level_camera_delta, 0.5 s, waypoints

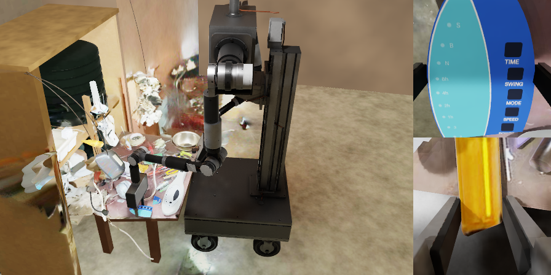R -62 1301 1645, -38 93 0, -1 -1 100, 25. L -318 1277 1261, 0 100 -1, 22 1 98, 69. Base. Camera 1319, 0 56 83, 100 0 0

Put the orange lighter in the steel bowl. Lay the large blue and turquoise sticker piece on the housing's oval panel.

R532460513500501499475 L552473533500434501498 B500500500
